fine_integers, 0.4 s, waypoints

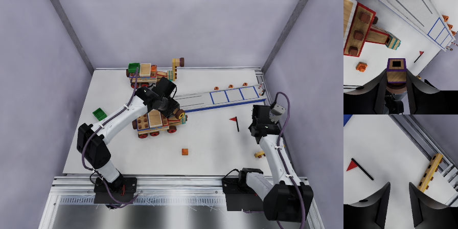R 235 -394 131, 48 -55 -68, -71 -70 7, 34. L 302 18 202, 44 -25 -86, 62 -61 50, 31. Camera -173 15 960, 51 2 -86, 1 -100 -2
23465,-39367,13087,24052,-9536,10005,3382,30157,1824,20180,24509,10739,4399,3109

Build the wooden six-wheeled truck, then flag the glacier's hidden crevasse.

18430,-48329,6292,21544,-14843,7984,3416,30156,1823,20180,24509,10739,4399,0
